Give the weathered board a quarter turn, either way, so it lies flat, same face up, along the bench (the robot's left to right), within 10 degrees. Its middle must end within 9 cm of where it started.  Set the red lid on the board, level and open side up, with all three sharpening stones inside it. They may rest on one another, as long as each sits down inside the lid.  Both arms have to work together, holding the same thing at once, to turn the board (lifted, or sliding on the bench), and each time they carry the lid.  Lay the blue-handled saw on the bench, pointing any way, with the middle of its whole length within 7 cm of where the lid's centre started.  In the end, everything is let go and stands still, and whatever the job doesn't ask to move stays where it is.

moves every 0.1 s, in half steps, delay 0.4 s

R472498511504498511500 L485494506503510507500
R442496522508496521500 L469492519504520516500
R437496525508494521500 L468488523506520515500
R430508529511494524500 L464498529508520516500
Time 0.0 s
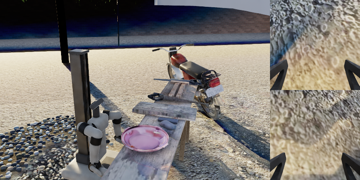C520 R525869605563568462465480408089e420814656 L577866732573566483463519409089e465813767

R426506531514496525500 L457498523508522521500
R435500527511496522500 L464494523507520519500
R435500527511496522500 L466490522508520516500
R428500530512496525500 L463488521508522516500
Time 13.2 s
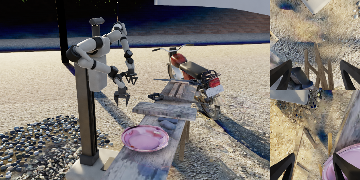C520 R481675638500600500599500485060e413577610 L495676762499600500447500585075e466558812

B519503511
B519503511
B519503512
B519502512
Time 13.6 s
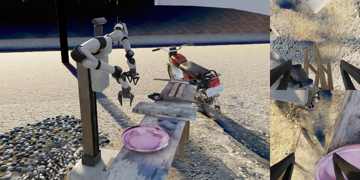C520 R487675638500600500599500488060e420577609 L499676762499600500445500583075e468558812

B519502512
B519502512
B519502511
B519502511
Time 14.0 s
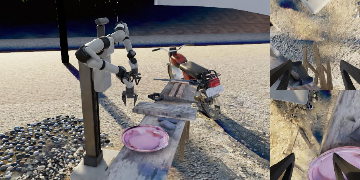C520 R495675639500600500600500490060e428577608 L503676763499600500443500582075e471558812

B519502511
B519502512
B519502512
B519502512
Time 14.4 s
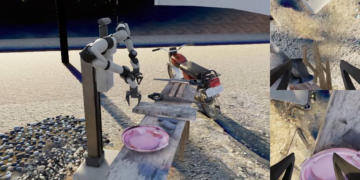C520 R501675639500600500600500493060e435577607 L506676763499600500441500580075e473558812

B519502512
B519502511
B519502511
B519502511
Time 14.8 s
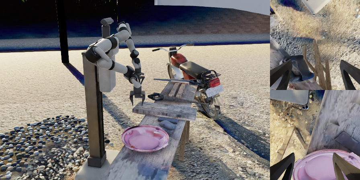C520 R508675640500600500600500495060e443577606 L510676764499600500439500579075e476558812

B519502512
B519502512
B519502512
B519502512
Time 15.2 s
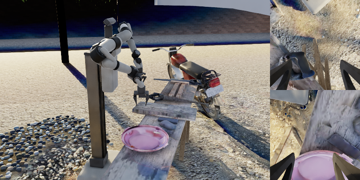C520 R514675641500600500600500497060e450577605 L514676765499600500437500578075e478558811

B519502511
B519502511
B519502511
B519502511
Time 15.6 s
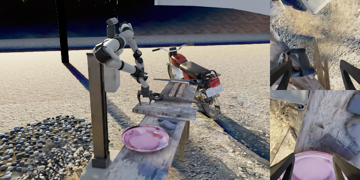C520 R520675641500600500600500500060e457577604 L517676766499600500435500576075e480558812

B519503512
B519503512
B519502512
B519502511
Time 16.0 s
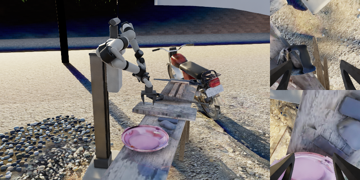C520 R527675643500600500600500502060e465577604 L521676767499600500433500574075e483558812

B519502511
B519502511
B519502512
B519502512
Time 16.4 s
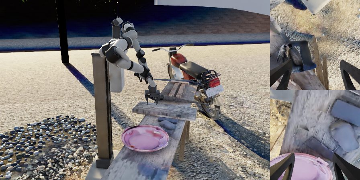C520 R534675644500600500600500505060e472577604 L524676768499600500431500573075e486558812

B520502512
B520502512
B520502511
B519502511
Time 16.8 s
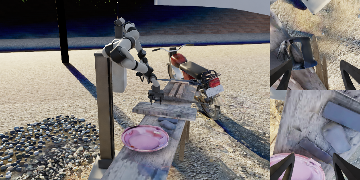C520 R540675646500600500600500507060e480577604 L528676769499600500430500571075e488558812

B519502511
B519502512
B519502512
B519502512
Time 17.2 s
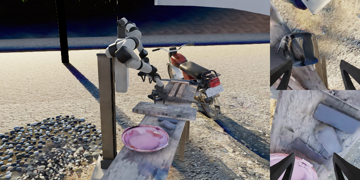C520 R547675647500600500600500509060e487577604 L531676771499600500428500569075e491558813

B519502511
B519502511
B519502512
B520502512
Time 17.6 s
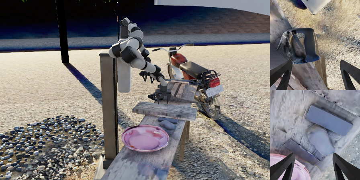C520 R553675649500600500599500512060e495577604 L535676772499600500426500568075e493558813

B520502512
B520502511
B514501508
B509501504
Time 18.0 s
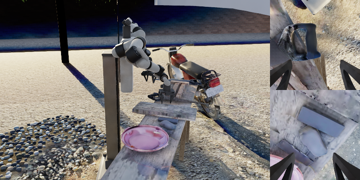C520 R560675651500600500599500514060e502577605 L538676773499600500425500566075e496558813

hold
hold
hold
hold
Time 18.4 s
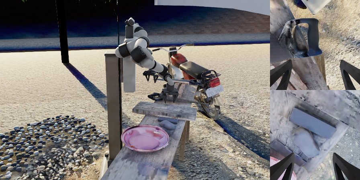C520 R565675653500600500599500516060e508577606 L541676775499600500424500564075e498558814

R504510500500484500500 L502510500
R508520496500470500500 L504522502
R508528490498464500500 L506530500500502500500
R506528492498464500500 L504532498
R508526494498464500500 L504532498
R508528492498464500500e514506506 L506532500498502498500
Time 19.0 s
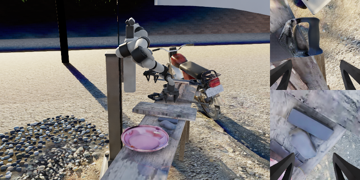C520 R566676654501600501597499524060e509577606 L542676775500600500424500565075e498558814

R508528492498464500500e516508508 L506532498
R520520496500462498500 L506530496
R526518498500462496500 L506530494
R516524496500464498500 L508532498
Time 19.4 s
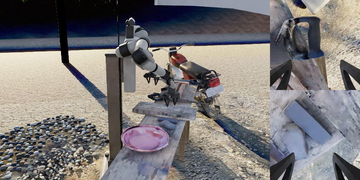C520 R567683652500600500586500551060e510580606 L543683776499600500425499566075e501564815

R512526494500464498500 L508532496498502498500
R512526496500464500500 L506532496e520522494
R510528496500464500500 L504532494e520522494
R512528498500462498500 L520522492
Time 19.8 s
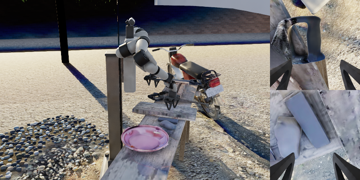C520 R569688651500600500569500572060e513584607 L543688776499600500425499566075e504569816

R510536498500464500500 L530520490498502492500
R508540498500468500500 L506528496
R506530500500478500500 L502520498
R500524504502490500500 L502514494
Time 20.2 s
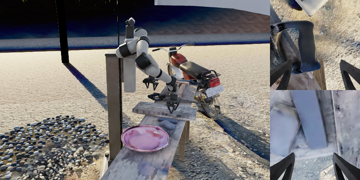C520 R572694650501600500547500588060e516589608 L543695776498600499425499567075e506574816

R502522502 L504512494
R500524498 L502512496
R500520500500498500500 L502510496
R500516500 L504510496
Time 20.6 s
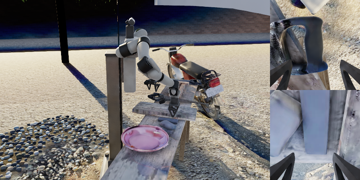C520 R573699649500600500533500594060e518594610 L544698776499600500426499567075e508577816

R500514500500496500500 L504510496
R500516498 L502510496
R502514498 L502508496
R500508500 L504506496
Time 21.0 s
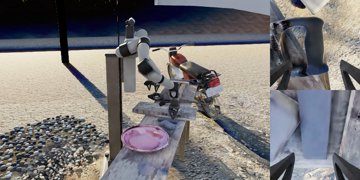C520 R573704650501600501532499595060e519598611 L544700776499600500426499567075e508578816

L504504496
L504504498
L502504496
L502504496
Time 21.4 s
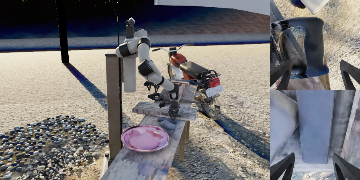C520 R573706650500600501531499595060e519599611 L544701776499600500426499567075e509579816

hold
hold
hold
hold
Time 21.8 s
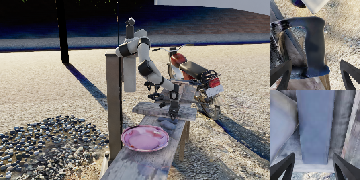C520 R573706650500600501531499595060e519600611 L544701776500600499426500567075e509579816

hold
R500504500 L500504500
R500508502 L500510498
R498510504500502500500 L498512498500502500500
R500510504 L498512496
R502510500 L498512498500502502500
R502510498 L500512498
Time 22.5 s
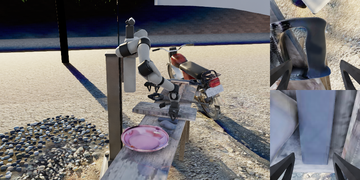C520 R573707649501600501530499595060e519600612 L545702776500600500426500567075e509581816

R502510500 L498512498
R502510500 L496512496
R504508500 L496512496500502500500
R502510500 L498512498
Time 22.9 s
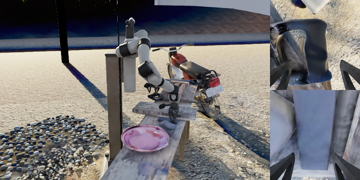C520 R573710650500600501530499595060e519602612 L545705776500600500426500568075e510583815

R502510500 L500512500
R500510500 L500512500
R502510500 L500506498
R502512500
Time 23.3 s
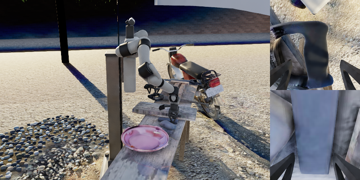C520 R573712650500600501531499595060e520604613 L544708775500600500427500568075e511585815

R500510500
R500500500 L500500500
R500500500500500500500
R500498500
